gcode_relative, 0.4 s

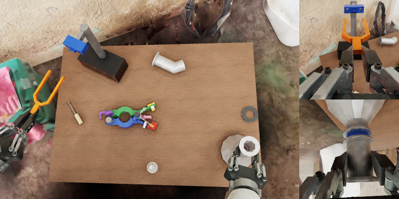R 223 -364 202, 75 -20 -63, 27 96 3, 34. L 287 159 328, 87 -43 -26, -44 -90 0, 12. Camera 147 -199 967, 26 11 -96, 3 -99 -11

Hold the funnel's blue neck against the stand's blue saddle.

T1 G91 G1 X14.2 Y16.4 Z0.0 A14.1 B6.4 C-3.3 S20.1
T2 G91 G1 X0.0 Y0.0 Z0.0 A0.0 B0.0 C0.0 S0.0
